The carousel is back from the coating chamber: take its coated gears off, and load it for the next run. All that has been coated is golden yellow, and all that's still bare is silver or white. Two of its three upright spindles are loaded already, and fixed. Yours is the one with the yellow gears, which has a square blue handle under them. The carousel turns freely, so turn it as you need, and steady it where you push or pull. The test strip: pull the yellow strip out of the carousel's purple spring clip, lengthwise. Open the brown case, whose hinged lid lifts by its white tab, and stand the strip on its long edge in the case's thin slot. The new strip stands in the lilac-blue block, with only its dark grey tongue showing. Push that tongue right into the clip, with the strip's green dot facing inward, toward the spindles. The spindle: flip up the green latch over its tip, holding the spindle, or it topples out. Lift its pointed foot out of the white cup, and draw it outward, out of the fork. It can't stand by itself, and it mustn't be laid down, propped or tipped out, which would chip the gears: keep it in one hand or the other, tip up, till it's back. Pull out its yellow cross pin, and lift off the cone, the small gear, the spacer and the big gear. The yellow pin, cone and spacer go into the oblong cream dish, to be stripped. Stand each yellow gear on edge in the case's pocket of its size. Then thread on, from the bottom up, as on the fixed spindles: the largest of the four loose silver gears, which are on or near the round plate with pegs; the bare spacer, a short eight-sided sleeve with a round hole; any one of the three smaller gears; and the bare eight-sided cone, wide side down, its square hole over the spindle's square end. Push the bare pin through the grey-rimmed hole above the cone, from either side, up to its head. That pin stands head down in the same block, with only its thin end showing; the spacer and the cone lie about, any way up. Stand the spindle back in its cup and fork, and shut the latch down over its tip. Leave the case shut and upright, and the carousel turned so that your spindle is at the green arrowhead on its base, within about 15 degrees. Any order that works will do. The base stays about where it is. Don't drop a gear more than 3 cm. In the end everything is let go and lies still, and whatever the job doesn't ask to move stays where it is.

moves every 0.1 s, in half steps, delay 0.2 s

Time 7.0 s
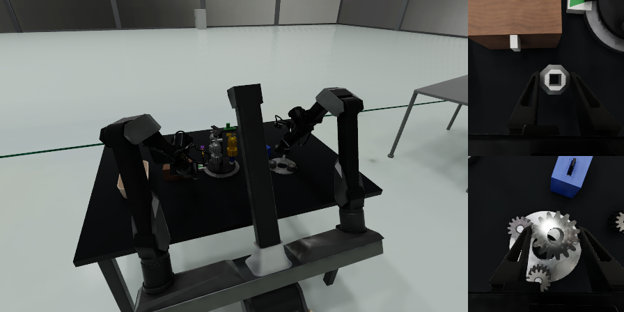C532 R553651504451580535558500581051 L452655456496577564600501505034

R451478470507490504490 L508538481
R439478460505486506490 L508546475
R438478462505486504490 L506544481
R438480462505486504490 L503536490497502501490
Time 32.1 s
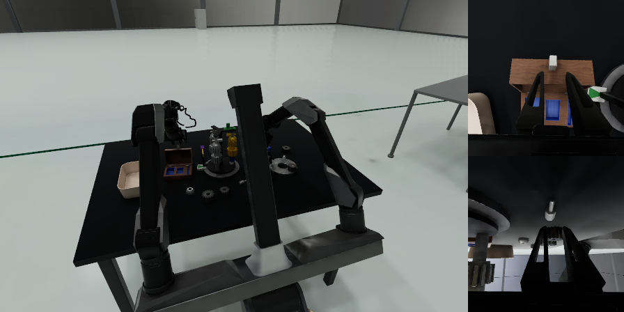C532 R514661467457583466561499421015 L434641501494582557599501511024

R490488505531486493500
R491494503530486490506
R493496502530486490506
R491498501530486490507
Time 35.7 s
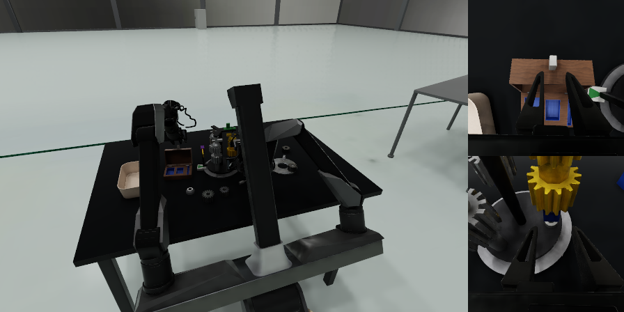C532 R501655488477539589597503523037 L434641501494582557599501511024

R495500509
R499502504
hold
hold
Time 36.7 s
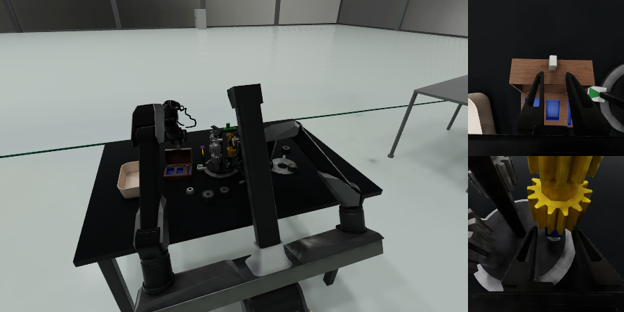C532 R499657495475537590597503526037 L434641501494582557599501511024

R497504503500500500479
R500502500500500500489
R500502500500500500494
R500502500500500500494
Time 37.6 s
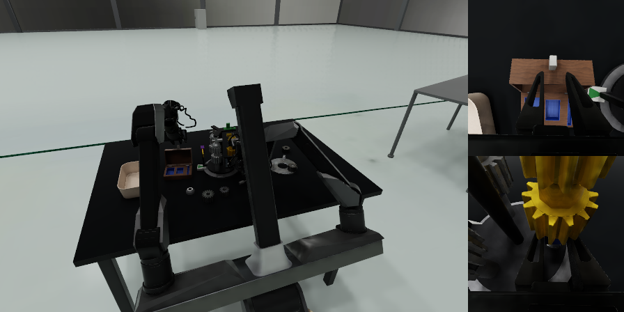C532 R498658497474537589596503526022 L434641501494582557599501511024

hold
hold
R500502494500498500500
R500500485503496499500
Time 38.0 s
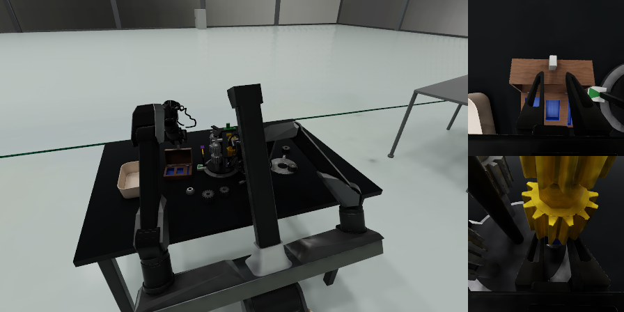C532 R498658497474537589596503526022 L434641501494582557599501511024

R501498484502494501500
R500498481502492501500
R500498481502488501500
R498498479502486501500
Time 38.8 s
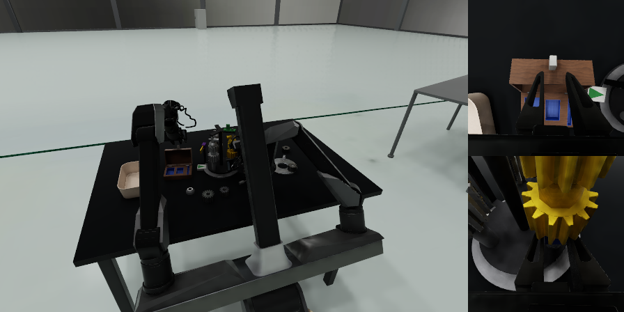C532 R498658491465535587593502537022 L434641501494582557599501511024

R488498477503484499500
R488498479500484500500
R488498484500486500500
R488500484501486498500
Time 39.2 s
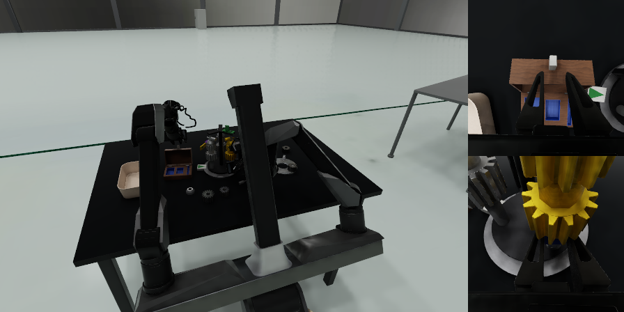C532 R496658488456534583589501546022 L434641501494582557599501511024

R488500484501488498500
R486500485501488498500
R488500486501490498500
R491500489501492498500
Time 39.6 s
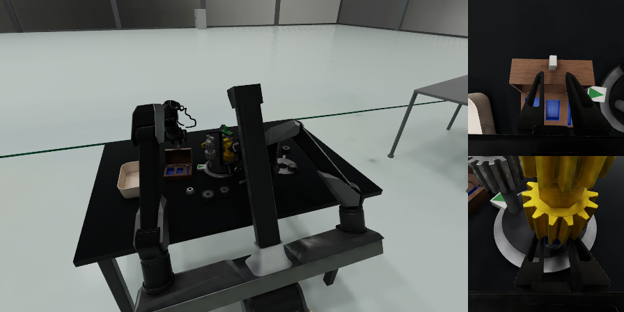C532 R494658485450534580585501553022 L434641501494582557599501511024

R495500494
R497502495
R497502495500498500518
R497500497500498500518
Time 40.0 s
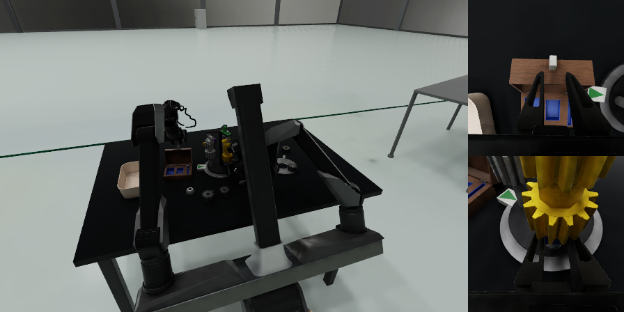C532 R492658484447534578583500556022 L434641501494582557599501511024

R499498497500498500511
hold
hold
hold
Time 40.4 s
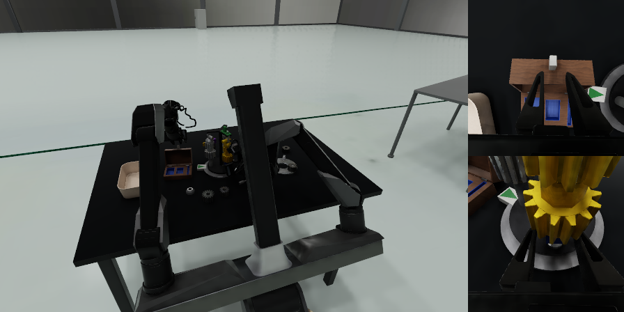C532 R492659484447535577582500557039 L434641501494582557599501511024

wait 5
R517492480500498494500
R535484461499494489500
R544488472497482489500
R548496494500472487500
R555504511498472485500 L500498500504510499500
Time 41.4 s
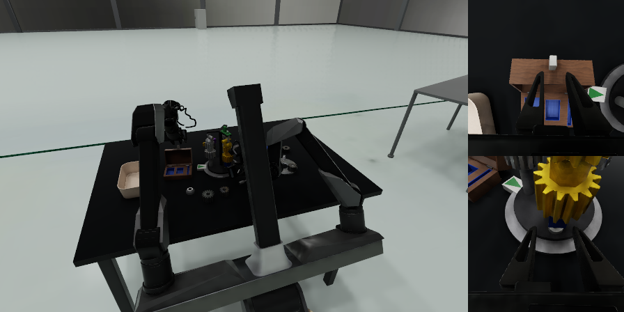C532 R495658478444538573578496562039 L434641501494582557599501511024

R558508509496472486500 L501498498507518498500
R565502499493482487500 L499496496508522496500
R575500488490492486500 L497492495509522497500
R567498481489494488500 L497492495509520499500
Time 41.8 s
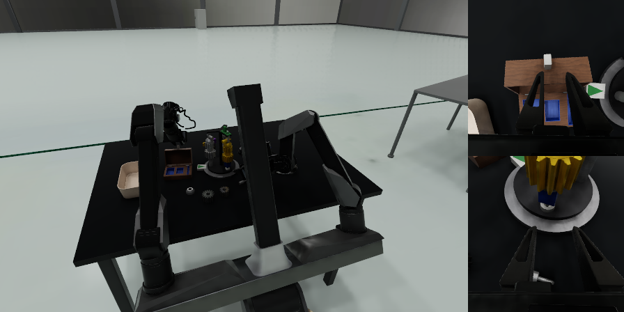C532 R505660477434546559563491577039 L436642501501581559600499501024

R546488508494484494500 L500494494507524498500
R527482534498472499500 L502494492510530495500
R517476553503472505500 L504496493512532495500
R506474561504472508500 L506496494509530497500
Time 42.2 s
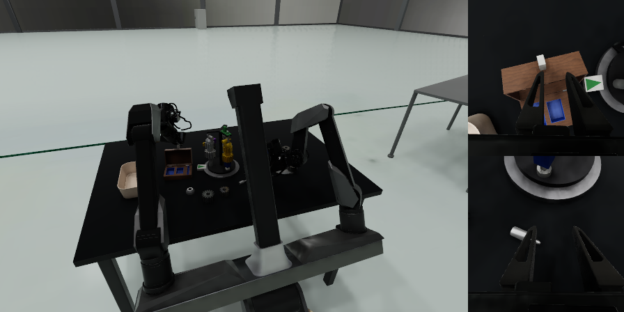C532 R516661474431556546550492586039 L437641500515577562598496482024

R503482557504470508500 L515496498510532495500
R501486557502470507500 L521498500510532495500
R501488557503470505500 L534500504510532495500
R501488559503470505500 L546502508510534495500
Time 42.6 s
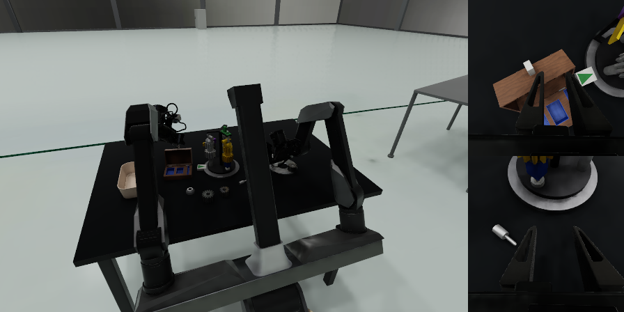C532 R517658482419552527528493596039 L440640499533571562591495458024

R501492559503470505500 L555502511510534495500
R499496556501470504500 L562502511508534494500
R487504548502470507500 L566502510510534495500
R476512543505472510500 L564502511510534495500
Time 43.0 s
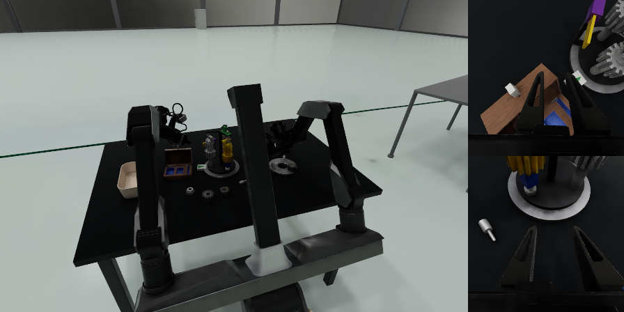C532 R517654492412547507503491600039 L449639500550565558578497437024

R461528526505476512500 L558502509508532494500
R452536512503480511500 L551504512506528495500
R448532513494482506500 L529506507503516497500
R448520520489484503500 L511506505
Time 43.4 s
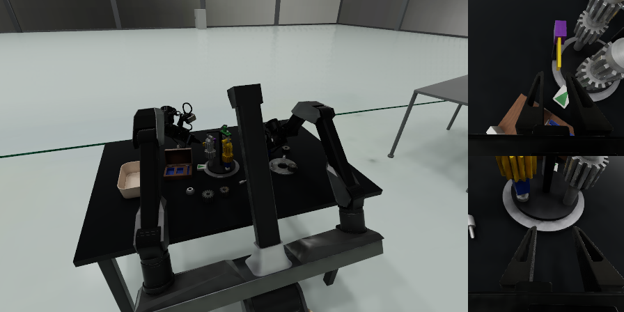C532 R511655498408539492485485598039 L461638502564559549561500421024

R452510525489486501500 L501502503
R462510520490488499500 L502500501
R470510516492492500500
R477510514492494500500
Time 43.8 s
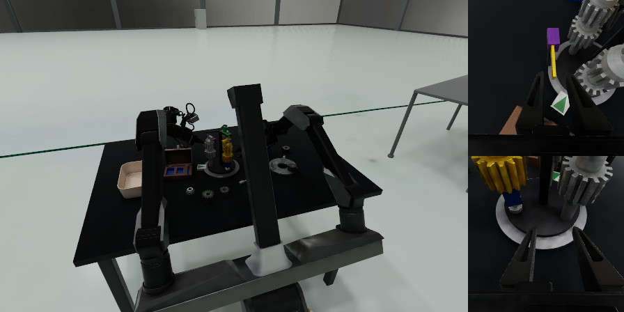C532 R502656501409536479474491596039 L463639503567558546557499418024

R482508511492494498500
R484508512494496498500
R484506510494496498500
R485506508494496498500
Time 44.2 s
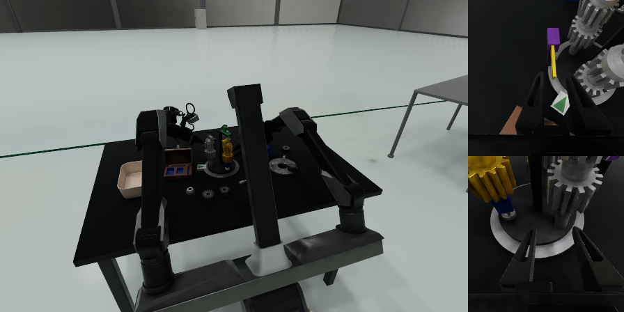C532 R498656503410535473470496595039 L463639503567558546557499418024

R485506508494496500500
R487508507
R492512504
R497510501
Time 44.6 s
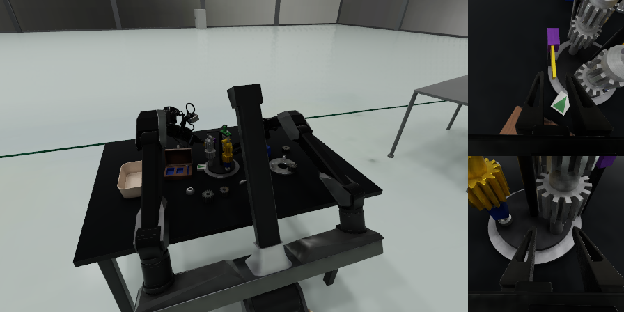C532 R496655505411534469467499594039 L463639503567558546557499418024

R500506500
hold
hold
R487506500501506498500 L497498497502492501500
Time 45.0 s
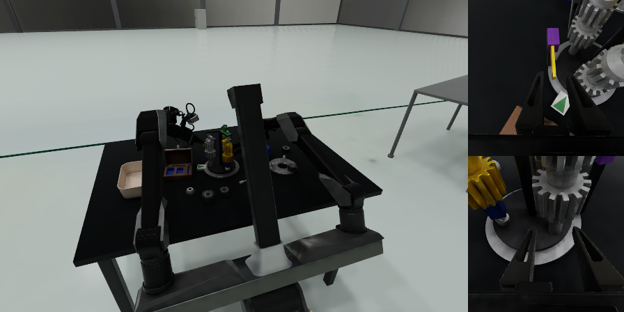C532 R495656505411534469467500594039 L463639503567558546557499418024

R473508498503514499500 L494496494503484503500
R468514488502510501500 L494494492501490503500
R469508486502506501500 L500488494
R481508494 L500494500
R489504496 L506504508
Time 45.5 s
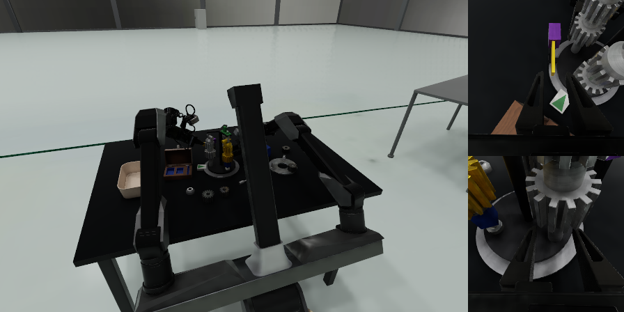C532 R490659504410535475473500596039 L463640502564558550562501421024

R493502502 L513512512
R493502502 L515514513
R495502503 L510514509
R497506501500500500460 L508510509
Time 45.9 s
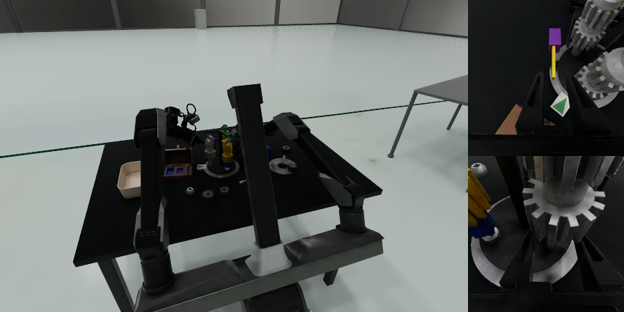C532 R488659503409535476474499596039 L464640503564558551562501421024

R499506502500500500460 L508508509
R499504502500500500476 L510510509502498501500
R500504500500500500480 L512510510
R500504500500500500480 L512512508
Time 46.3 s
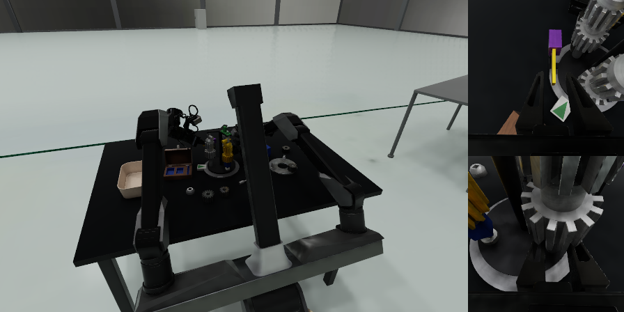C532 R487659503409535476474498596020 L466641504564558551562502421024

R500506500498500499480 L507512504
L504508501498500499476
R502504501 L499502502498498499476
R502506501 L499500502500498500490
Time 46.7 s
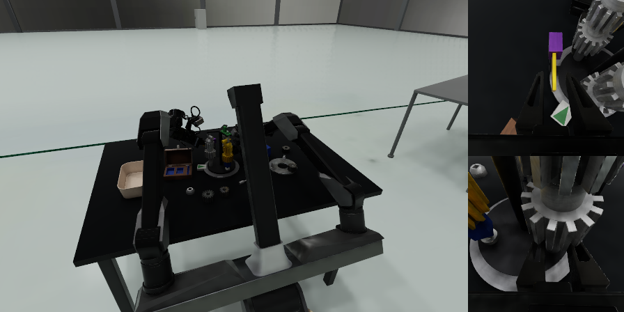C532 R487659503409535476474498596020 L468643505564558551562502421017

R500504500
hold
R499504502
R499504502
R500504500
R500504500
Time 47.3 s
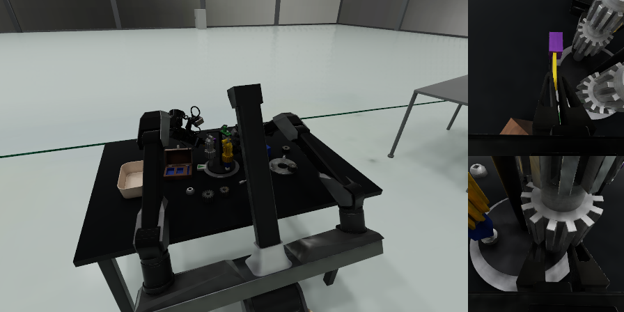C532 R487659503409534476473499596020 L468643505564558551562502422003

R502506501
R501504503
hold
hold
R500504500
R500504500
hold
hold
R500504500
R500504500
R500504500
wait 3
R500504500
R500504500
R500504500
R500504500
R500504500
R500504500
R500504500
R500504500
R500504500
R500504500
hold
hold
L495500496
L490500493
L488498490
L490498491
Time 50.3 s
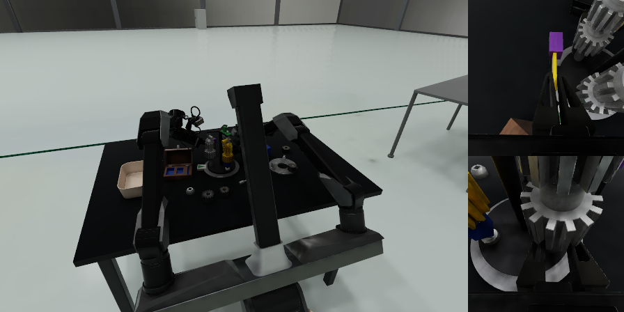C532 R487659503409534475473499596020 L468643505563557552562502422004

L487498488
L482498484
L482500484
L482500484
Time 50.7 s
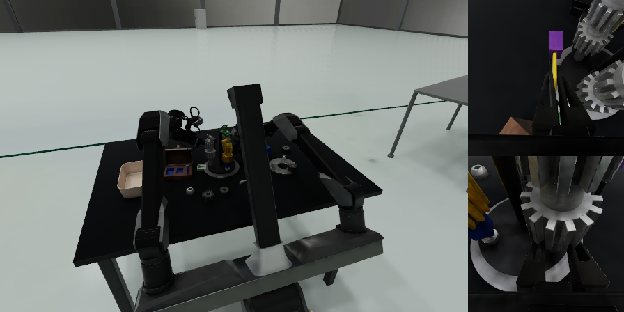C532 R487659503409534475473499596020 L467643505564556552562502422004

L480500483
L484498485
L484498485
L484498485
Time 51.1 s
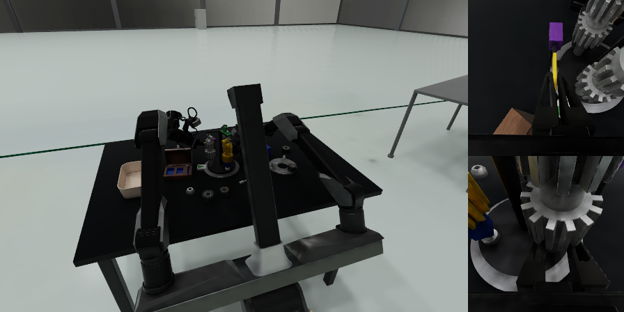C532 R487659503409534475473499596020 L465643503564557552562502422004

L486498485
L493498487
L497500489
L499500489
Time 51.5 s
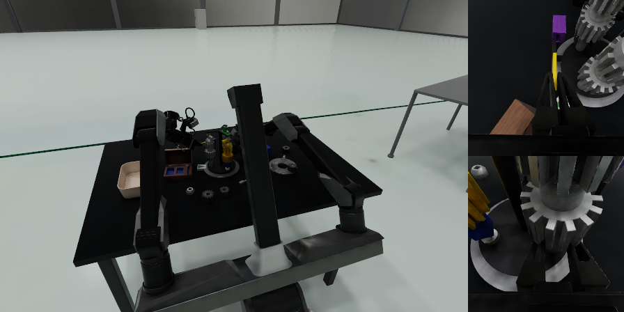C532 R487659503409534475473499596020 L462643502563557553563503422004

L499500489
L499500489
L499500489
L499500491
L500500492
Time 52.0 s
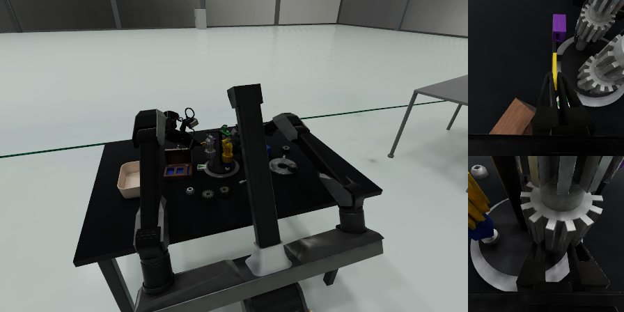C532 R487659503409534475473499596020 L462643502563557553563503422004

L500500492
L501500490
L501502490
L501502490
L501500490
L500500492
L500500492
L501500490
L501500490
L501500490
L501500490
L501500490
L500500492
L500498492
L501500490
L501500490
L500500492
R500502500500502500516 L485490474496498499497
R500500500500502500516 L469482457494492498497
R500498500500500500513 L460474440494478500497
R502488501 L463472430496468501497
R502484501 L468472421498468499497
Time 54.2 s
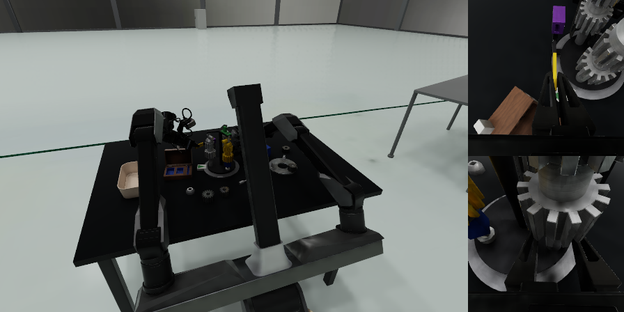C532 R487661503410535476474499597034 L458642498560558555567502426004

R500482500 L468474421498470499497
R527470508 L469478425496470501497
R555460517501500503500 L473482431496470501497
R547462517 L486488452498482499497
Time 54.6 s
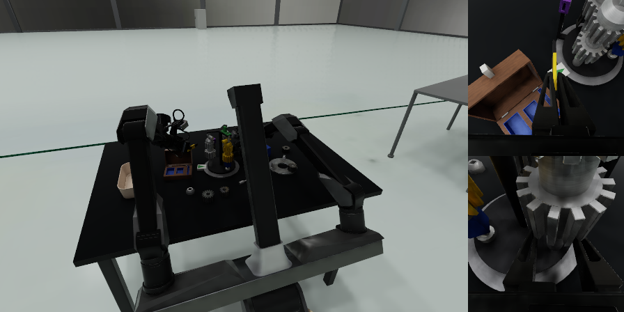C532 R488662503410535475474500596035 L451639486545559567583501444004

R542454519501516496500 L493502462496482499497
R546456514497526491500 L490514465494472500497
R552450516498528487500 L498534466492470500497
R550446520500530487500 L505544476494472498497
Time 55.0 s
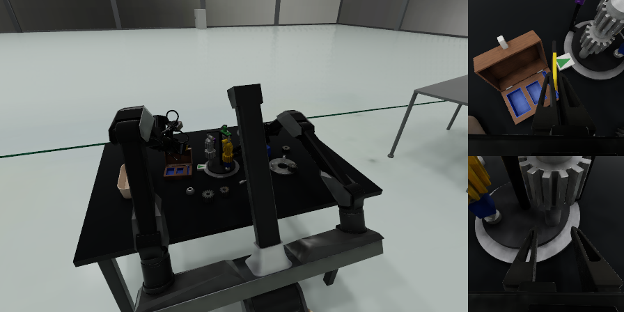C532 R496661506410539481481504598035 L446638479529560574593501462004

R543446515499530489496 L510558488492472500497
R545452512499528489500 L514568496492472500497
R544452514500528487495 L520576498490472499497
R544454514500530487500 L520580498488472498497
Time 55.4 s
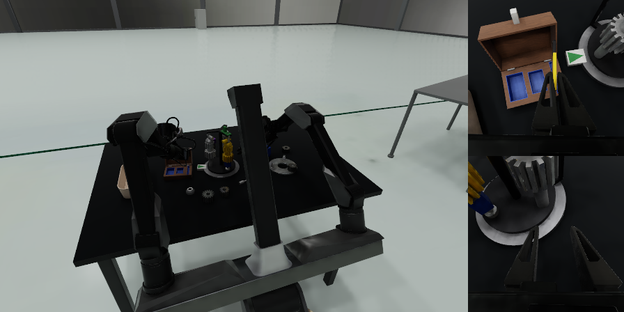C532 R506657509414550498503509600033 L445644478510560579599502487004

R545454512498530487500 L519574500490476499497
R545456510498530487500 L515568498489480501497
R545456512497528489500 L513546493489492501497
R543458509497528489500 L511524493492502500497
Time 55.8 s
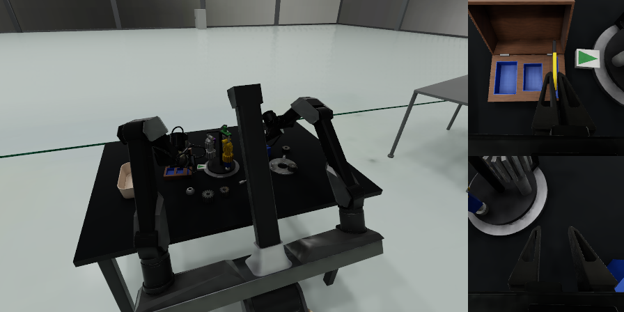C532 R515654513424563517530511595029 L446657480490562578599501512004

R540458512498530487500 L504510493
R538454512498528487500 L502506492
R538456512497528489500 L502506492
R536454511499528489500 L502506492
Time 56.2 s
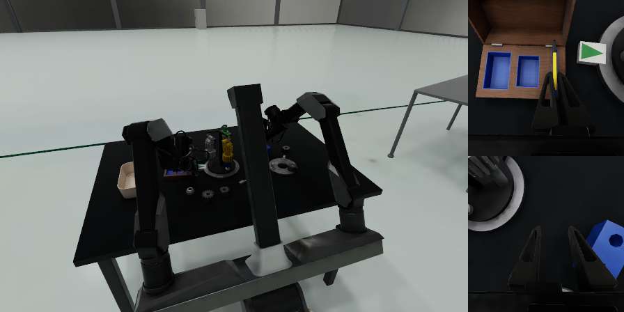C532 R524651515436572528549510587029 L447659479490564576599502512004

R536456511497528489500 L502506492
R538458512497528489500 L502506494
R536472513499526489500 L502506494
R532484510499524489500 L502504494
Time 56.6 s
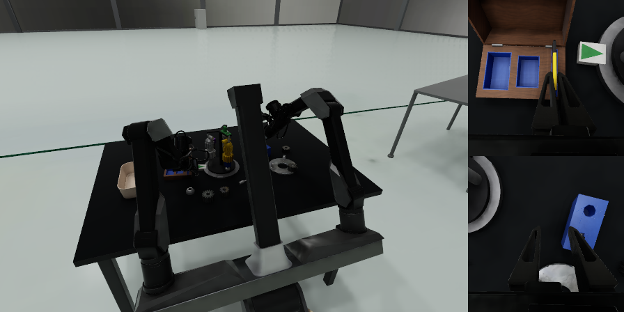C532 R532648518453580537568506573029 L447659479490564576599501512004

R524490505498518493500 L502504494
R514494502499510497500 L501504496
R510498503501508498500 L501504496
R510500503501506498500 L502504494
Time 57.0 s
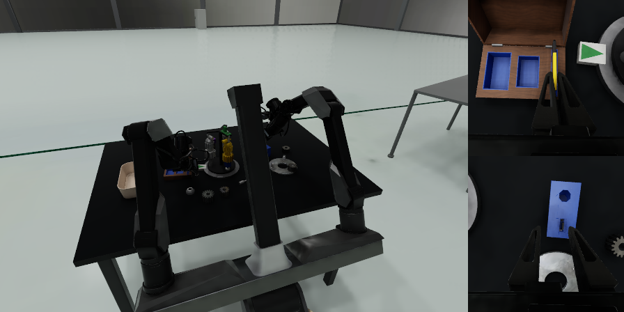C532 R539648520466585541579501562029 L447659479490564576599501512004

R508502500498506499500 L502504494
R508502500498506499500 L502504494
R508502502500506500500 L501504496
R508502500500506500500 L501504496
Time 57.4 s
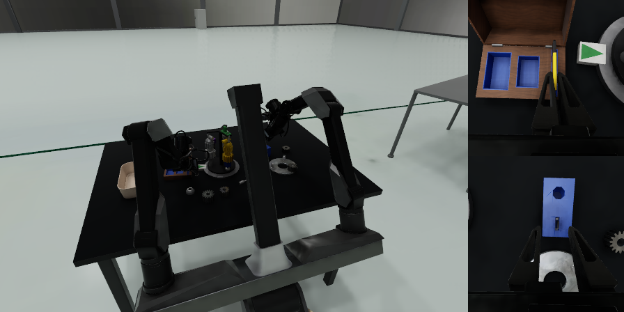C532 R540649521470586542582499558029 L447659479490564576599501512004

R506498500 L502504494
R502492501 L502504494
R500488500 L501504496
R500488500 L501504496
